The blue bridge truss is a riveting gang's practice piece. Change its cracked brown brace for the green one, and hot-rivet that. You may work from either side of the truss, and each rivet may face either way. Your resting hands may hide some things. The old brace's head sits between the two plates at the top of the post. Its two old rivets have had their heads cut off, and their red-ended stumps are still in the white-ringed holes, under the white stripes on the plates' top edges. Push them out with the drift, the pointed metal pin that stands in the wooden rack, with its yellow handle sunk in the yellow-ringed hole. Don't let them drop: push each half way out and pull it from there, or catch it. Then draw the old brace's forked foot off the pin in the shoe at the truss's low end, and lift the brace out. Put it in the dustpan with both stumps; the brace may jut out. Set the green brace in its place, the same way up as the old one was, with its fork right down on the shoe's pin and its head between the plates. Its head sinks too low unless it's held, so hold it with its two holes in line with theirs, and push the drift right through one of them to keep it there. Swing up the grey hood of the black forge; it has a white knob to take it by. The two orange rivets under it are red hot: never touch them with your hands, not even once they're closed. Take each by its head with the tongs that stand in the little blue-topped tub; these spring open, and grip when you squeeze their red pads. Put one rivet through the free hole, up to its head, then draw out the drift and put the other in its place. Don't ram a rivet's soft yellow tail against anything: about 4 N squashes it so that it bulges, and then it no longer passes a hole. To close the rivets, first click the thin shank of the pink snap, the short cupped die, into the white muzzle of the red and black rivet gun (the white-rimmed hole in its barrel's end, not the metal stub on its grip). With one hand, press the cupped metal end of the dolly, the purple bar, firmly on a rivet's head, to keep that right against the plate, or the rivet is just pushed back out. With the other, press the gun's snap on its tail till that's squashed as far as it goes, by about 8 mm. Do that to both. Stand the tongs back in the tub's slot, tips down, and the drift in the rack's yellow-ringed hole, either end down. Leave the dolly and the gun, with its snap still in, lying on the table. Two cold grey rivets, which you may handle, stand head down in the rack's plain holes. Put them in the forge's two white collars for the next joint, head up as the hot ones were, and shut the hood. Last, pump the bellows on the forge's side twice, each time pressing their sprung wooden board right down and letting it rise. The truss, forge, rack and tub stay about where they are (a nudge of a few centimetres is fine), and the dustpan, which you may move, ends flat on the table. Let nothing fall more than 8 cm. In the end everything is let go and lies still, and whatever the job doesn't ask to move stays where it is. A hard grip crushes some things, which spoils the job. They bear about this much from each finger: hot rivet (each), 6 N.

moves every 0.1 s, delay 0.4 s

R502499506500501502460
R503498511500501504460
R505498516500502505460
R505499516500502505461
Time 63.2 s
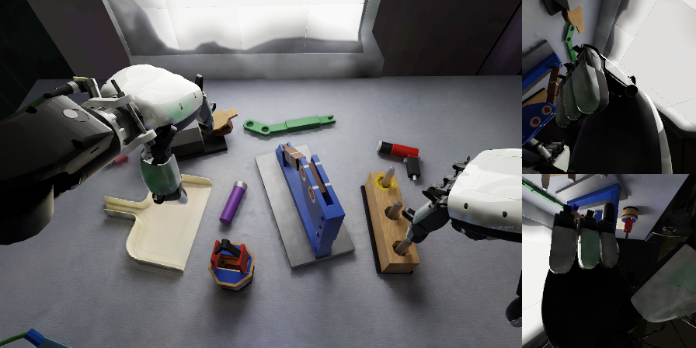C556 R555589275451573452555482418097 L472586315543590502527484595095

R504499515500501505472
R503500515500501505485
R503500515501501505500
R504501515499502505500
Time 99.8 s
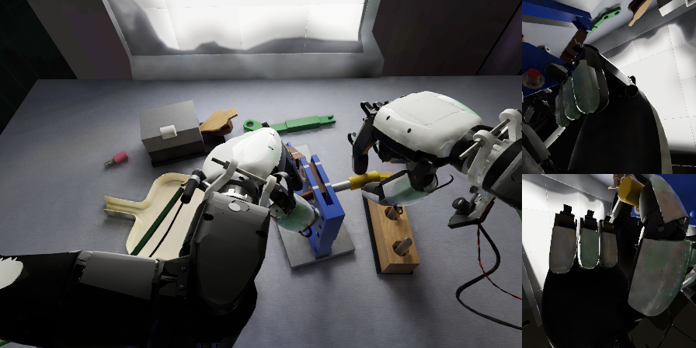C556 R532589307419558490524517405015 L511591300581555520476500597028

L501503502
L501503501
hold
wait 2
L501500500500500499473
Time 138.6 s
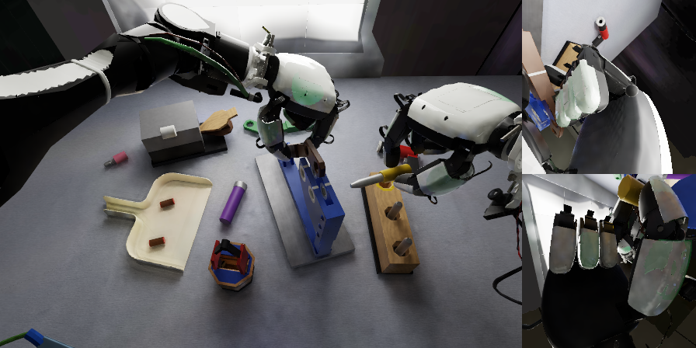C556 R544589309421560490522513403014 L512597325513582444597502525016

L499491503
L499497501
hold
hold
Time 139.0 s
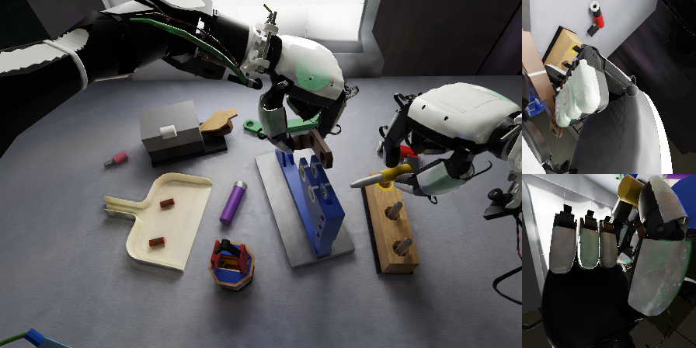C556 R544589309421560490522513403014 L512589323514582444597501525016

L500499501
L500499501
hold
hold
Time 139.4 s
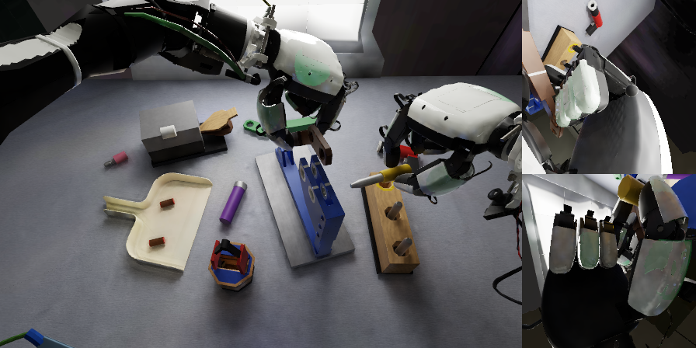C556 R544589309421560490522513403014 L512588323513582445597501525016

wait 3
L485500499504506502490
L470500497509512505490
L474499497506508504490
L472499497506508503490
L467499496509511504490
L475499494506509504490
L471500495506508504490
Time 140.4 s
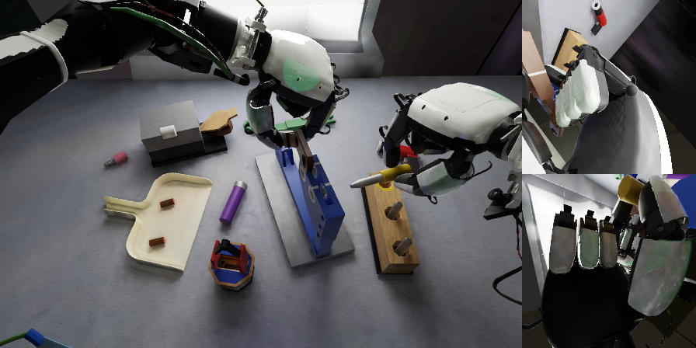C556 R544589309421560490522513403014 L508588323507586449598502518016

L466501495509511504490
L474501493506509503490
L470502493506508504490
L465504492508511505490
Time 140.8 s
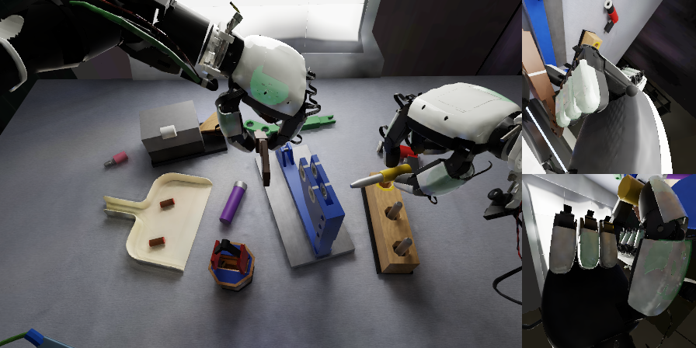C556 R544589309421560490522513403014 L496588322496591459600507505016

L473503491505509504490
L470504491506509504490
L466506490509512504490
L474505489505509503490
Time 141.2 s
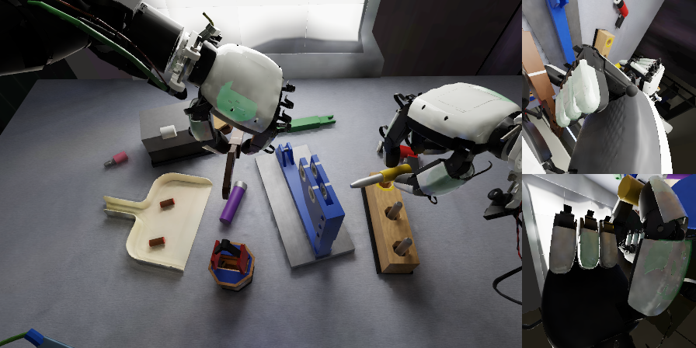C556 R544589309421560490522513403014 L488588321488594469599511494016

L471508488505508504490
L469510488509512504490
L468514483509515506490
L465516483509514507490
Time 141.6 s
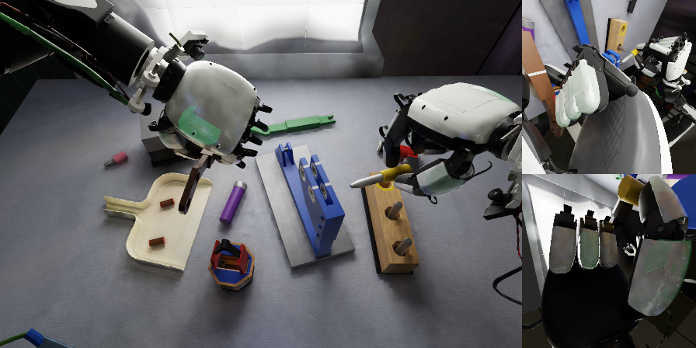C556 R544589309421560490522513403014 L477589318479597484596517478016

L470517485509514507490
L474517485508513507490
L480518487508514507490
L484518490508514508490
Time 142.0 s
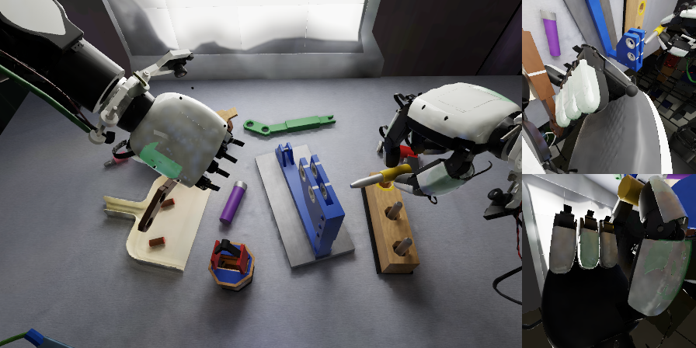C556 R544589309421560490522513403014 L467592314473596502589526464016

L487517492508515509490
L491515494507515508490
L494514495506516508490
L496514497506516509490
